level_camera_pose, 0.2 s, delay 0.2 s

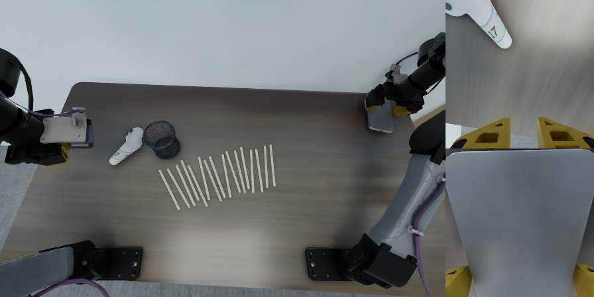R 537 539 372, -1 100 -1, 97 0 -22, 73. L -349 407 162, 0 100 -1, 22 -2 -97, 16. Camera 573, 1 92 39, 100 -1 0
R634635343499600499597500478073 L413602291500600499522498403016

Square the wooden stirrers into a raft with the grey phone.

R622623336496600498599503483032
